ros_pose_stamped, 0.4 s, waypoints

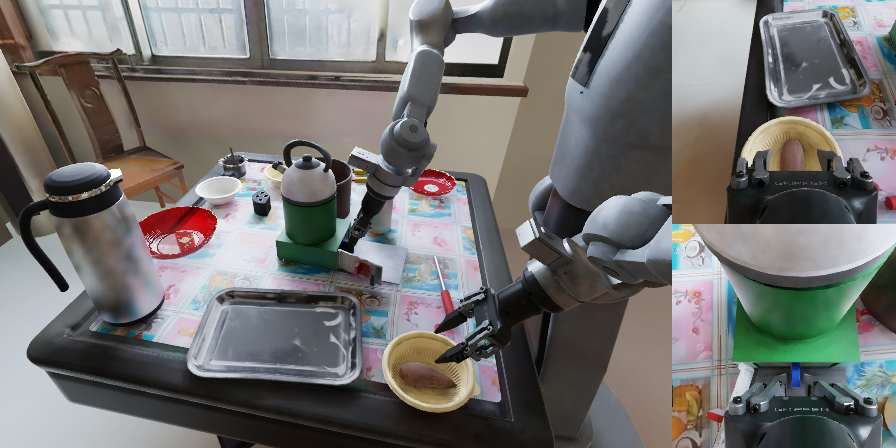R 461 -40 35, 36 -3 -93, -10 -100 0, 19. L 266 273 106, 62 0 -79, 0 -100 0, 56. Camera 352 675 599, 16 -81 -57, -98 -20 0
right_pose: {position: {x: 0.4609, y: -0.0398, z: 0.0355}, orientation: {x: 0.982, y: -0.049, z: 0.183, w: 0.008}}
right_gripper: {position: 0.0194}
left_pose: {position: {x: 0.2659, y: 0.2727, z: 0.1060}, orientation: {x: -0.946, y: 0.001, z: -0.325, w: 0.001}}
left_gripper: {position: 0.0557}

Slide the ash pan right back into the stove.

right_pose: {position: {x: 0.4329, y: -0.0384, z: 0.0351}, orientation: {x: 0.960, y: -0.048, z: 0.276, w: 0.010}}
right_gripper: {position: 0.0171}
left_pose: {position: {x: 0.2658, y: 0.2724, z: 0.1061}, orientation: {x: -0.946, y: 0.005, z: -0.325, w: -0.003}}
left_gripper: {position: 0.0565}
